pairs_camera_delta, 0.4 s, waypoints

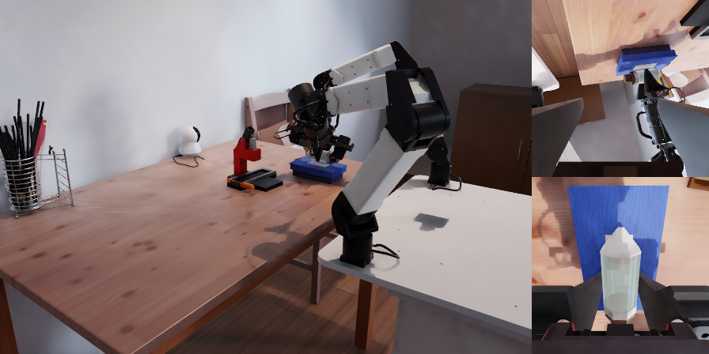R 182 -67 1500, 1 95 32, 61 -26 75, 37. L 146 -70 1181, 22 31 93, -88 -35 33, 70. Camera 502, 1 -94 -33

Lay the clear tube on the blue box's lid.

R: position x=-2 y=-1 z=+1 rotation rx=+0.0 ry=-0.4 rz=+0.3 grip=-37 | L: position x=+1 y=+0 z=+0 rotation rx=-0.6 ry=+0.5 rz=-0.2 grip=+1
